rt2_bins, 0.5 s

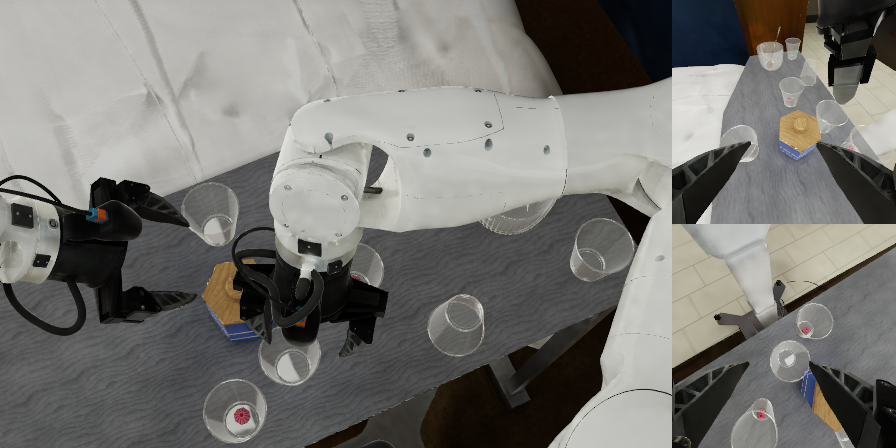R 253 -70 121, -29 21 -93, 57 82 1, 81. L 386 25 130, -18 -68 -71, -97 26 0, 81. Camera 51 -10 967, 34 -15 -93, -41 -91 0

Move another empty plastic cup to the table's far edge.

0 134 141 124 116 113 142 0 92 145 140 128 128 128 0
